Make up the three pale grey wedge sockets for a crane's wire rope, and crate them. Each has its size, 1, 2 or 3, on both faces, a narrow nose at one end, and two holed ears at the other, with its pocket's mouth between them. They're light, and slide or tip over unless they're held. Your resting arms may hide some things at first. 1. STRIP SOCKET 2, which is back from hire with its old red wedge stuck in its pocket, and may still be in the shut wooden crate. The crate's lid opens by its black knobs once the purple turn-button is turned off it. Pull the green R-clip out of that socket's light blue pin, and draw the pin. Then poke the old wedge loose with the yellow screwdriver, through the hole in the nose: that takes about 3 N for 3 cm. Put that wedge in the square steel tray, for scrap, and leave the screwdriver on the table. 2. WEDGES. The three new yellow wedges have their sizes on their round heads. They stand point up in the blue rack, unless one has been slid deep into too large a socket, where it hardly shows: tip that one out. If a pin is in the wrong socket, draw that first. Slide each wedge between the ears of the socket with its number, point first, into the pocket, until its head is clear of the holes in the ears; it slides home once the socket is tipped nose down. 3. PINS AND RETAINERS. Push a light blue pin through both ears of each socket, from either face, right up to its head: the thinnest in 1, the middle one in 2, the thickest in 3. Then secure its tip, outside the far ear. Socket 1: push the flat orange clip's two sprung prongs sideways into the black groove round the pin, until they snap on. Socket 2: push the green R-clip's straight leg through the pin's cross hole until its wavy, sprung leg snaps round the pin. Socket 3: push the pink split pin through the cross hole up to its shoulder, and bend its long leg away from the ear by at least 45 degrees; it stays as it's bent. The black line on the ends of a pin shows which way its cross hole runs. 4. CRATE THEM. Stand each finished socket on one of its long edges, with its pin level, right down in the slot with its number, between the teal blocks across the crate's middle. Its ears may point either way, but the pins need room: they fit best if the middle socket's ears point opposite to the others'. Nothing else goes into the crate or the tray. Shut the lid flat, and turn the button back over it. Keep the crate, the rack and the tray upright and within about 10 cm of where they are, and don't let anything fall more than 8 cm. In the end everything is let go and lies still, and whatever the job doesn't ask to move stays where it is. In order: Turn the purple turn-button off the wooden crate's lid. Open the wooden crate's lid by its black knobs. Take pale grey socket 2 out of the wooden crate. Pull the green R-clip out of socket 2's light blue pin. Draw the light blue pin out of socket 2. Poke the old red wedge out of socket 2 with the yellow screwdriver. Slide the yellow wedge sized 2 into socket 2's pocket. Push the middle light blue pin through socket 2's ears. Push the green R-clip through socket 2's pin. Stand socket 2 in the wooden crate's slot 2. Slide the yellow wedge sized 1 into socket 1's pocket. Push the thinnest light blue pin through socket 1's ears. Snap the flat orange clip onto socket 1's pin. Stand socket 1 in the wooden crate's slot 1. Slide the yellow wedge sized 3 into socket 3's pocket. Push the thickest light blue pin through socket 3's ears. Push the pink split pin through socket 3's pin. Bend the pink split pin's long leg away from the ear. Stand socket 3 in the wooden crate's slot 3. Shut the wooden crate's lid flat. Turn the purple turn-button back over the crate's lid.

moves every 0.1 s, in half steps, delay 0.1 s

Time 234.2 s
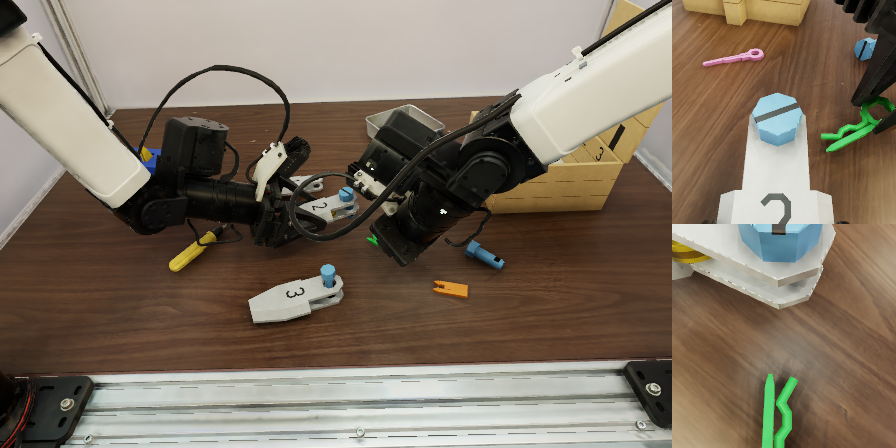C542 R511609361474584548574485565021 L487602374588541524526501403049

R472456521514504516490
R472456521514504516490
R472458519512504517490
R476462517510502515490
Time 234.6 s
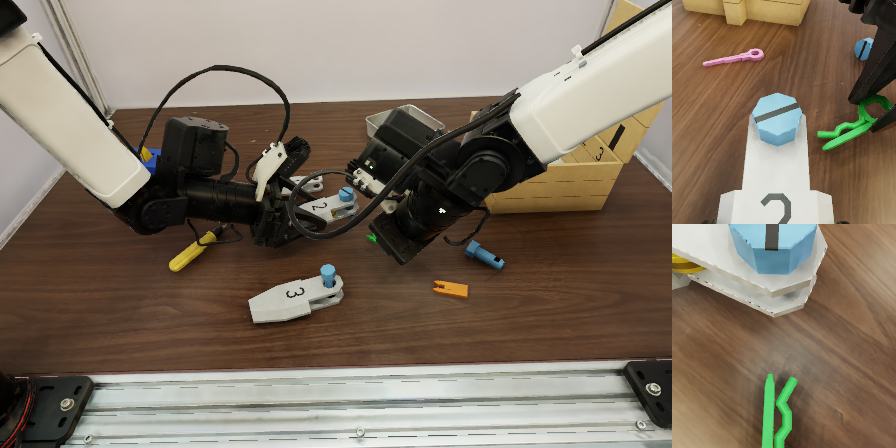C542 R511608362474583550575485565021 L487602374588541524526501403049

R481470512508502513490
R489478505505502509490
R494484501503500506490
R498488500
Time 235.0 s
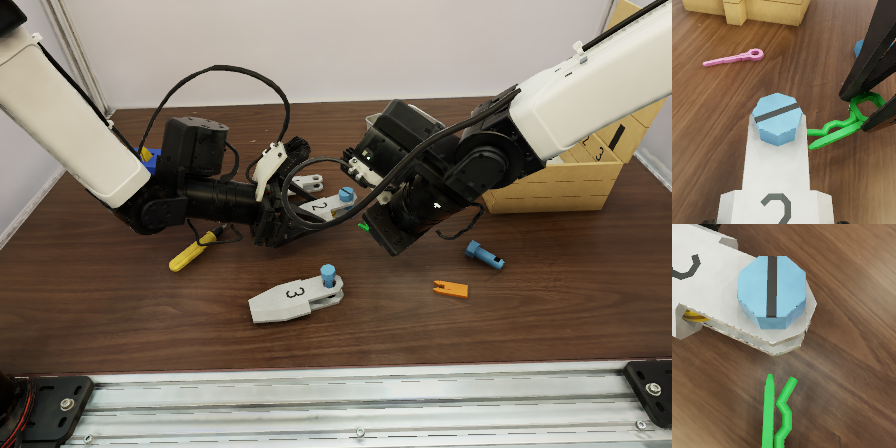C542 R508605364471579553576486563021 L487602374588541524526501403049

R502494500
hold
R502504496
R502506496
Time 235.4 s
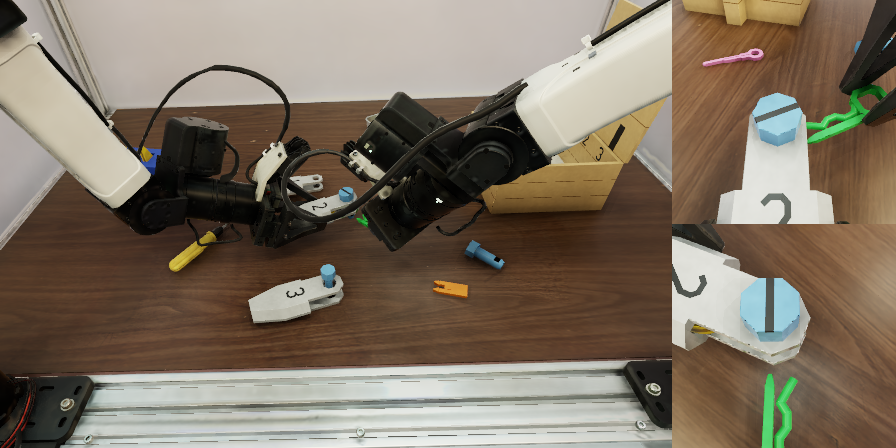C542 R508603365469578554577487563021 L487602374588541524526501403049

R502506498
R504506498
R502504498
R502504496
R502504498
R502504498
R502504498 L502502496
R502504498 L505504491500502500490
R502504498 L507504489
R502504498 L505504489500502500490
R502504498 L507504489
R502504498 L505504491
L503504494
L502504496
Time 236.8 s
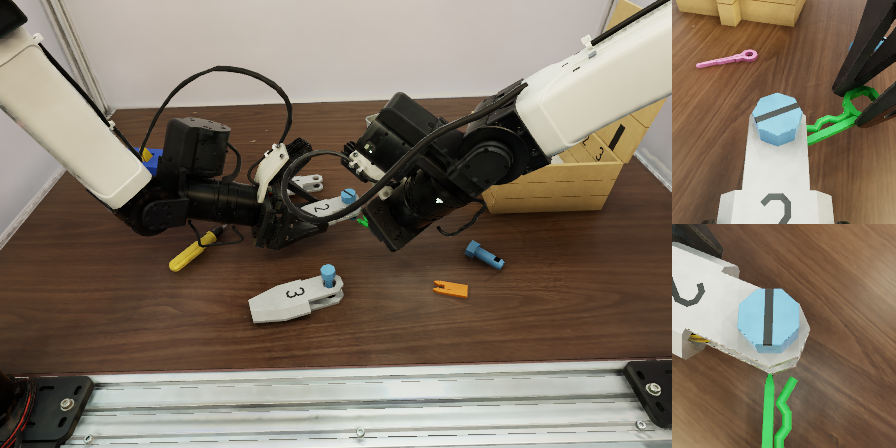C542 R508603364470579554576487563021 L488602373588541523524501403049

L502504496
L500504498
L498504498
L496506500
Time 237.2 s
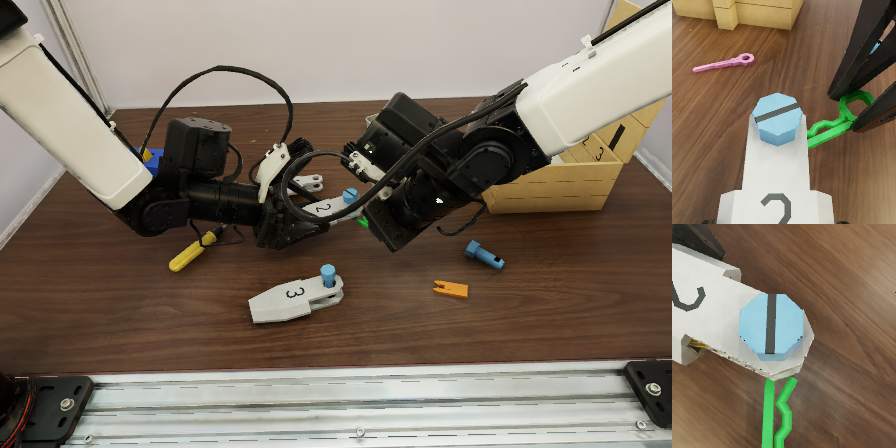C542 R508603364469579553576487563021 L489602372589540522524501403049

L496508500
L496508498
L496508498
L496508498
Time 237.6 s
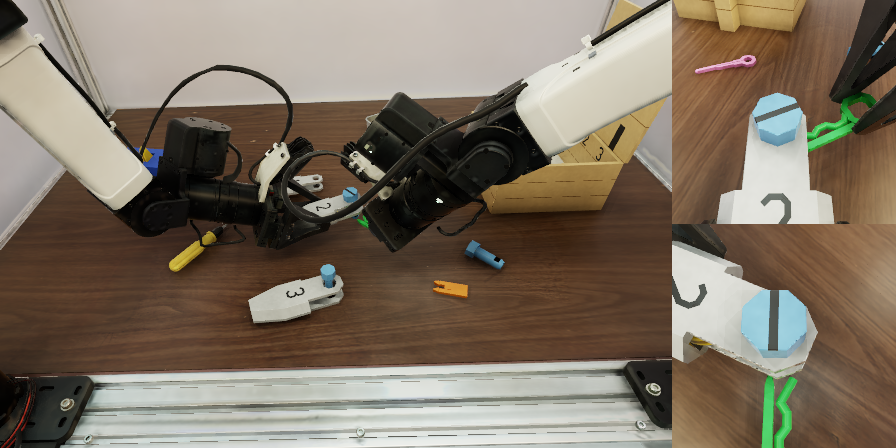C542 R508603364469579553576487563021 L489602372589540523524501403049

L498506498
L500504498
L500506498
R502498502500502500490 L500504498
R503494506500502502490 L500504498
R503494506 L500504498
R500494504
R500494504
R500494504
R500494504
R500494502
R500494500
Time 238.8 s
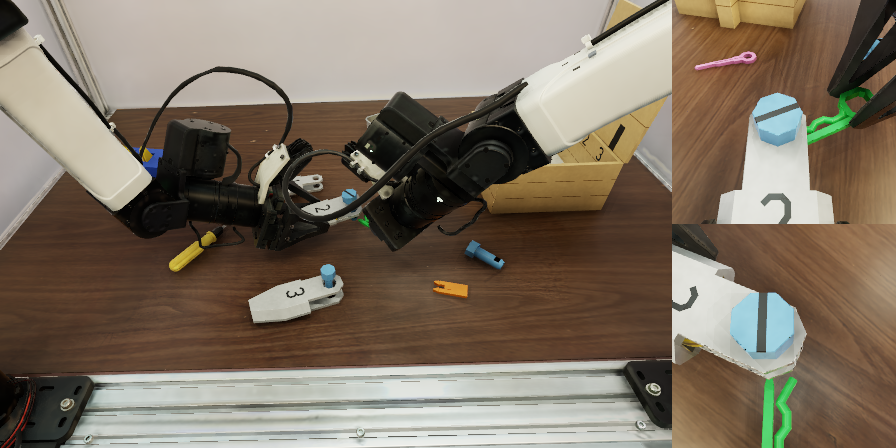C542 R508603365470579553577487563021 L489602372588541523525501403049

R498494500
R498494500
R500494500
R500496500
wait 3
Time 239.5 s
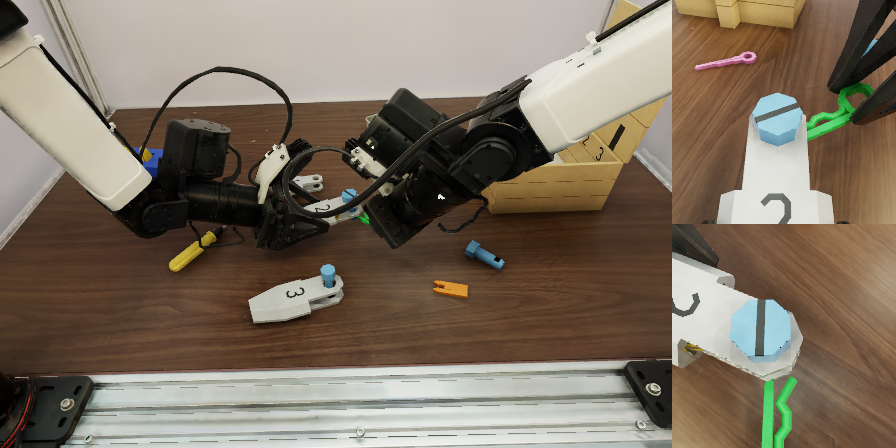C542 R508602365469578554577487563021 L489602372588541523525501403049

hold
L503502496498504502490
L507500491
L509500489500506500490
L510498487500506500490
L512496484500506500490
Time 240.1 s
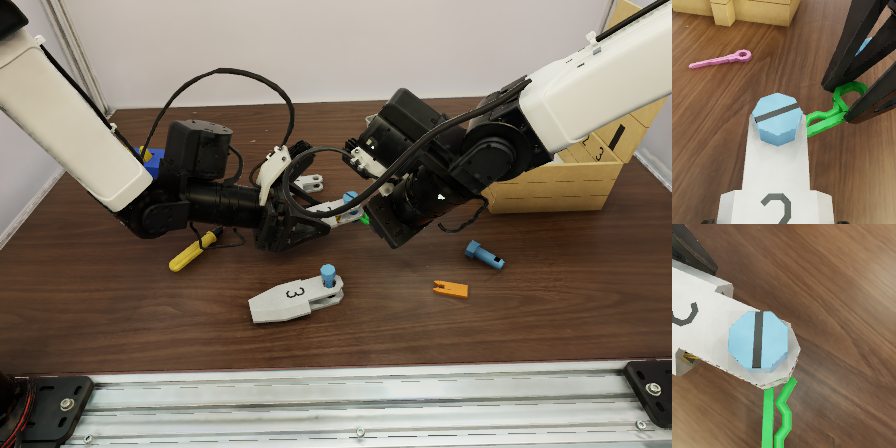C542 R508602365469579554577487563021 L489602371588541522524501403049

L511496489
L509496491
L505496495
L504496498
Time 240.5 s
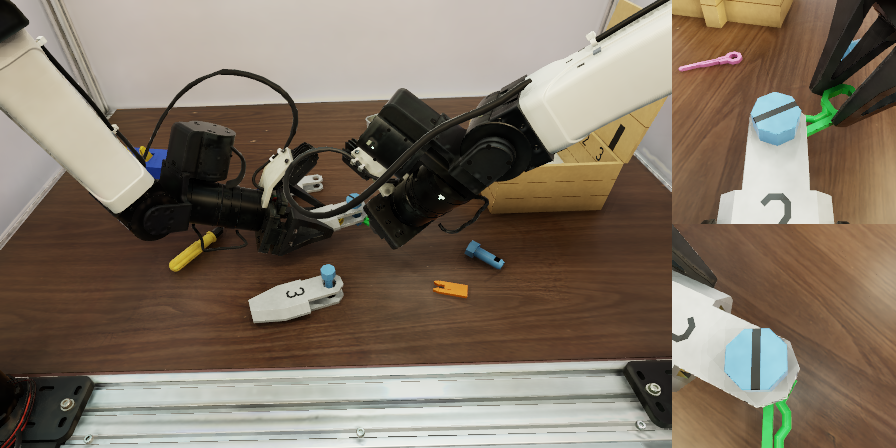C542 R508603365469579553577487563021 L490602370589541520522501402049

L504496498
L504496498
L502496500
hold
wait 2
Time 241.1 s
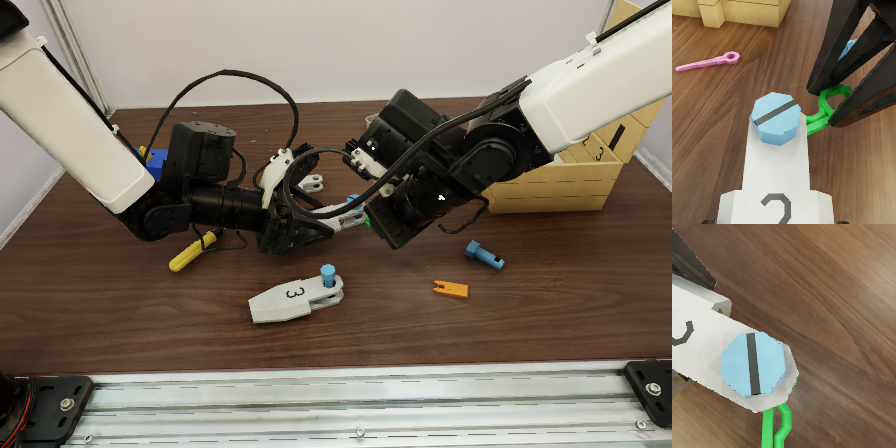C542 R508603365469579553577487563021 L490602369589541520522501402049

L502496502
L502496502
L502496502
L502496502
L500496502
L500496502
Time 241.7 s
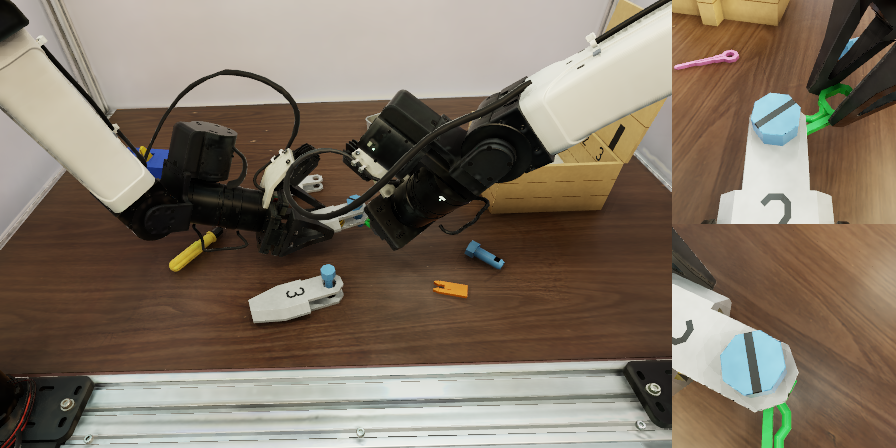C542 R508603364469579553577487563021 L490603369589542520522500402049

R495502505504500503490 L500496500
R493506507509502505490 L500496500
R489510507511502509490 L500496500
R487514508513502510490 L500496500
R489512509513502507490 L502496500
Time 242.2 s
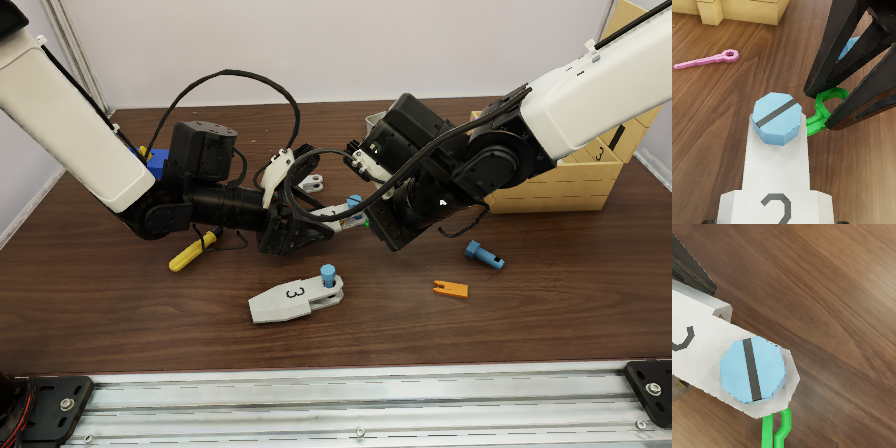C542 R508603365467577555577489563021 L490603369589542520522500402049

R490510513510502503490 L502496500
R490508517508502499490 L502494500
R492506519506502499490 L502494500
R490506519 L502494500
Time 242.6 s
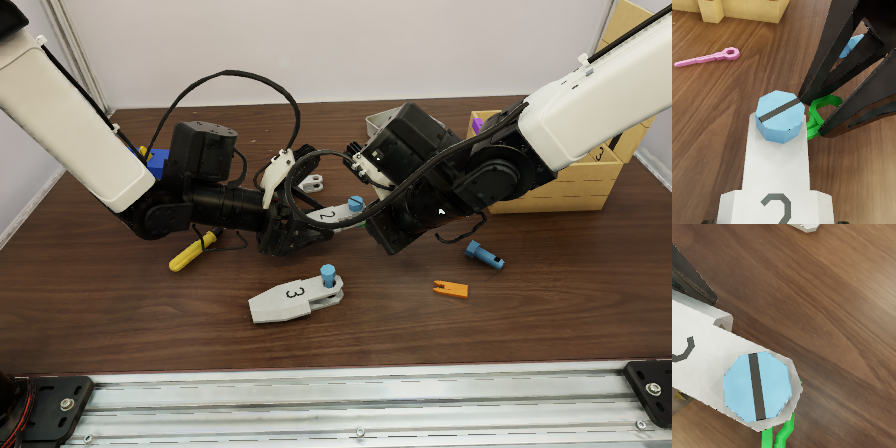C542 R506605366465574557578489562021 L490603369588542520522500402049

R488504518 L502492502
R490502515 L502492500
R492500513 L502492502
R493500511 L502492500
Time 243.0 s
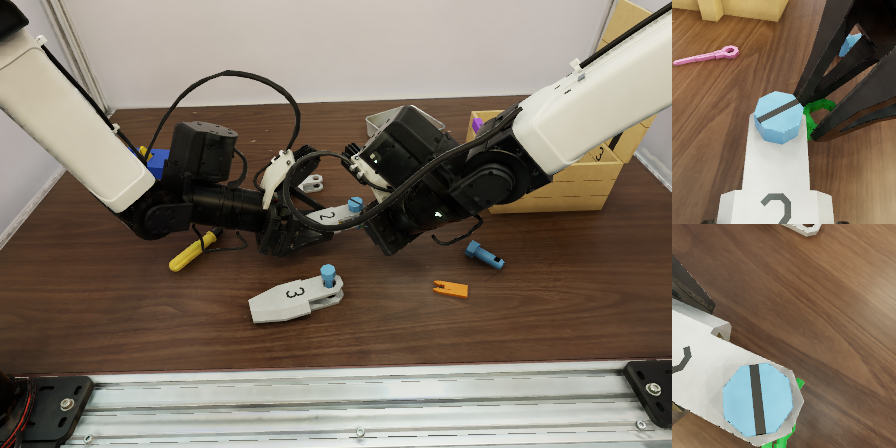C542 R506605367464573558578489561021 L490603369588543520522500402049

R493500511 L502492502
R493500511 L502492500
R493500509 L502492500
R498500504 L502494502
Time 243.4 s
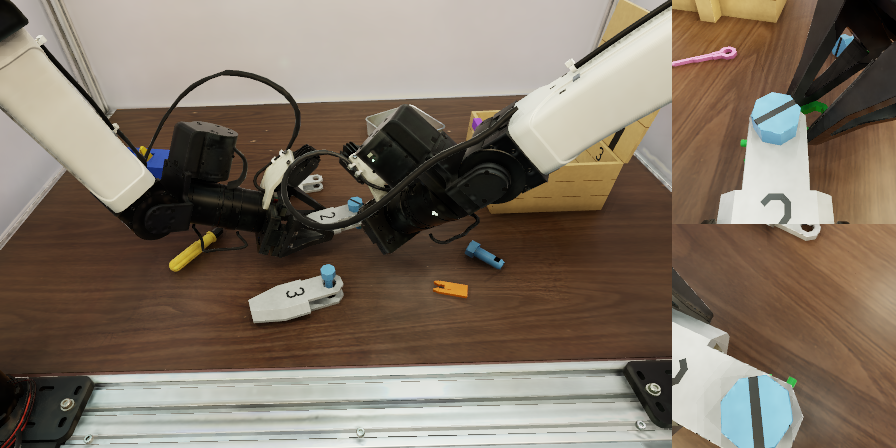C542 R505605368465573559578489561021 L490603369588542519521499402049

R500500502 L502494502
L502494502
L502494502
L502496502
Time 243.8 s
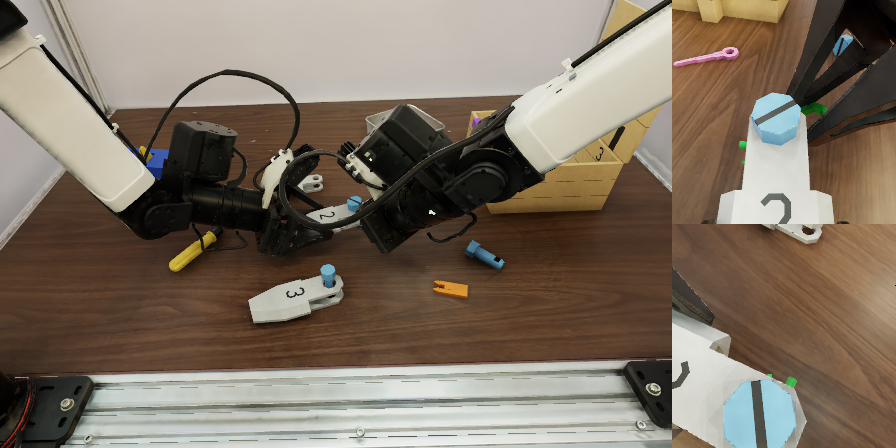C542 R505605368465573559578488562021 L490603369588542519522500402049

L502496502
L502496500
L502496500
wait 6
R502502500500500500516
R500502500500500500516
R500502500500500500515
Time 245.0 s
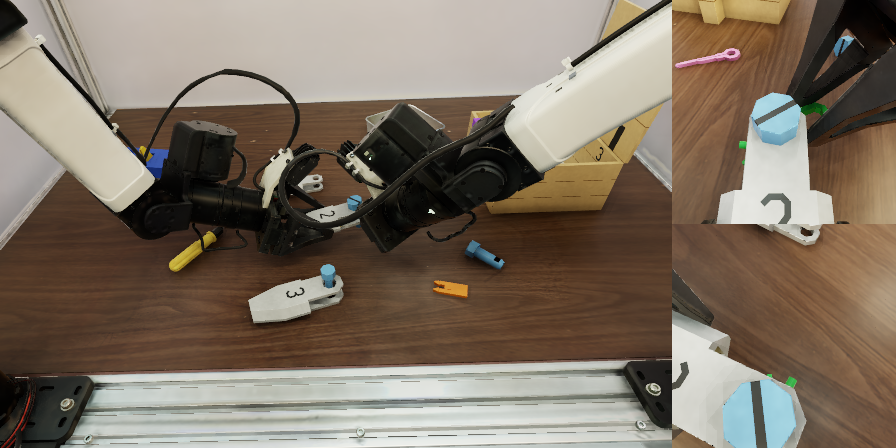C542 R505605368465573559578487561028 L490602369589541520521500402049

L498506500
R497498494 L494516503497498504490
R497498494 L492518503497496506490
R497498494 L492518503497496506490
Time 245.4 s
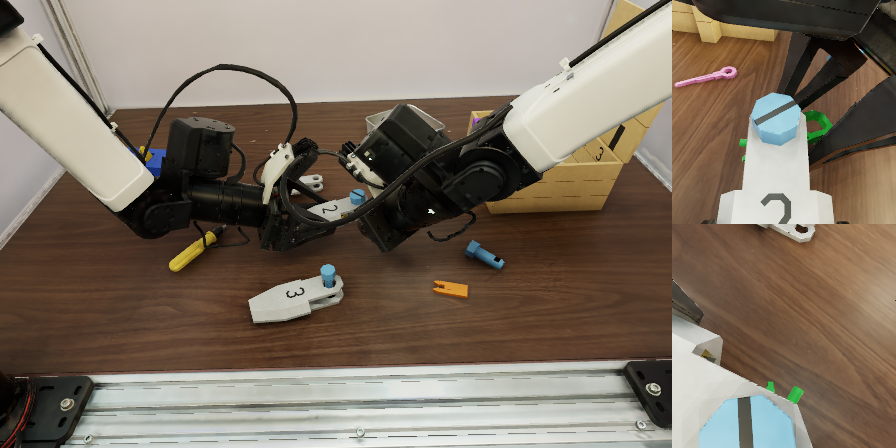C542 R505606369466573559578487561036 L491600369590538519520502402049

R499494494 L492518503497496506490
R503490494 L491518505497496506490
R510476479 L493518505497496506490
R514462466 L493516505497496504490
R526448450490496501505 L494514503497498504490
R537442441480494500505 L494514503497496504490
R550452448458492499500 L496514500
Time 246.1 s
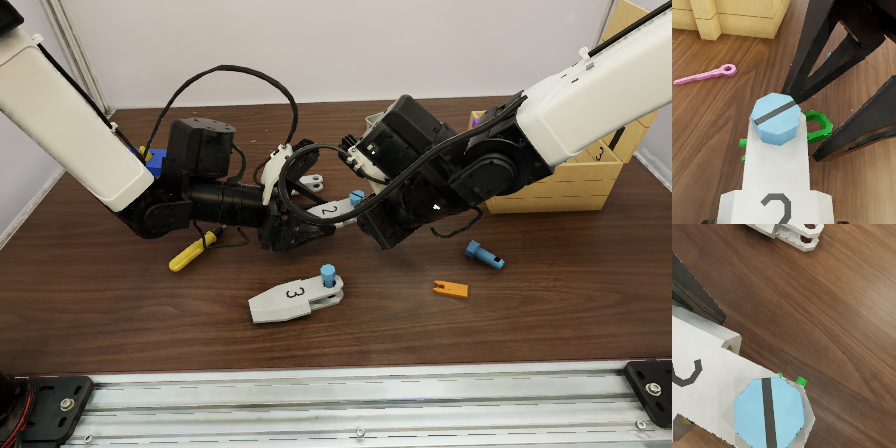C542 R506600366464572559578488562039 L491600369590539519520501402049

R555468453439488499500 L496512500
R556474461415482500500 L489498489502506504490
R558470467400480504500 L483484478508512503490
R553464457394474507500 L477456456524528499490
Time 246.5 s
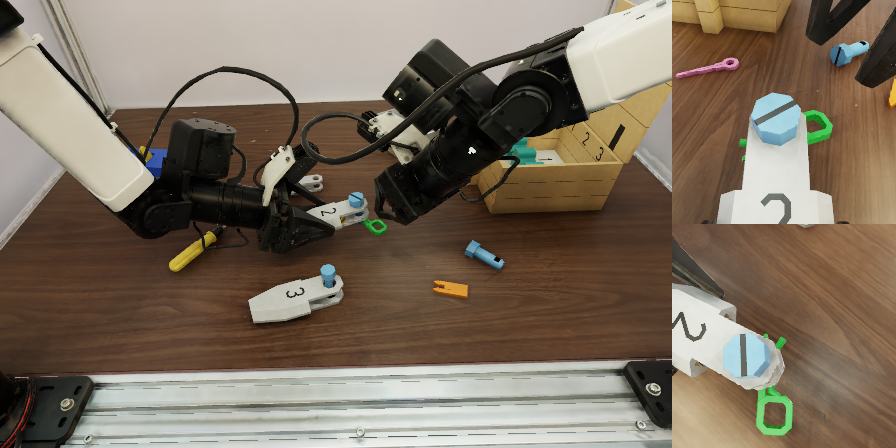C542 R512593365462583540576504564040 L491602369589541519521502402049

R550464444392468509500 L468424437537542493490
R544482432396466507500 L481408428557560487490
R541492426402468504500 L497408426571570483490
R534492427418472504500 L524440433574574483490
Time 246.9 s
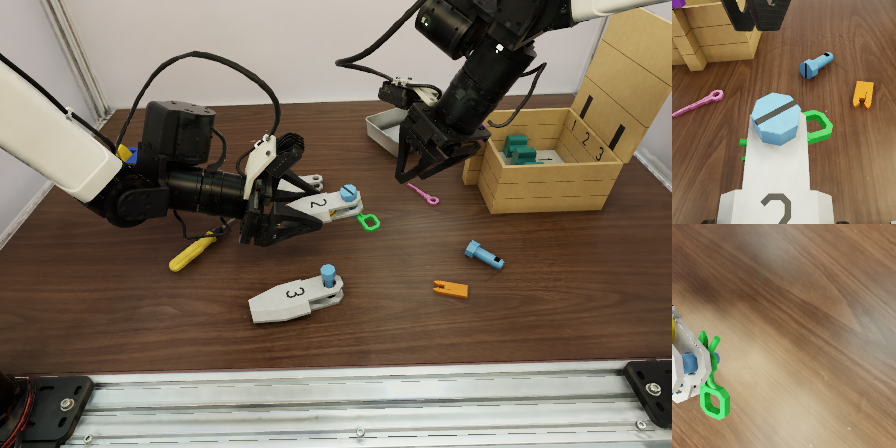C542 R519586368455589503571534561040 L488591363593536512505521402049

R524482435432478506500 L539464441574574483490
R517480440451484508500 L555476457566566482490
R512482446461488507500 L561488468558558481490
R508486453470492506500 L559506471544548485490
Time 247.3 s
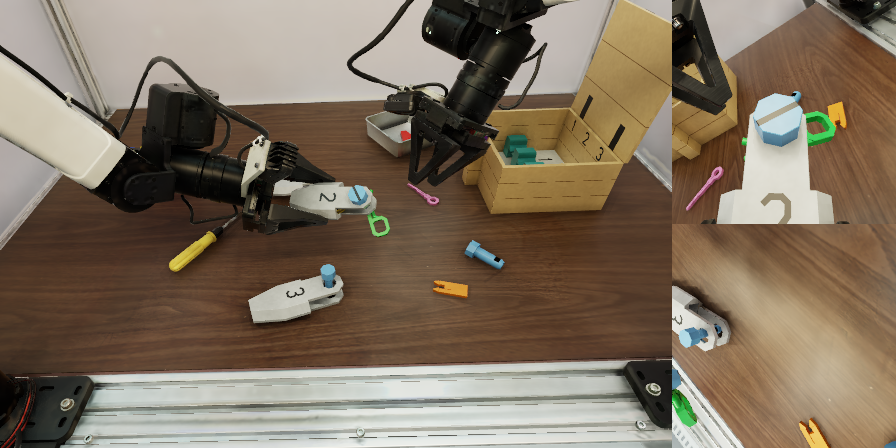C542 R522585365455587478566549557040 L493584358596528495480553417049

R503488461476494505500 L556514479536542484490
R502490468480496504500 L557514489532536482490
R501490472482496504500 L558510495530532480490
R501492478484498504500 L558510497528528481490
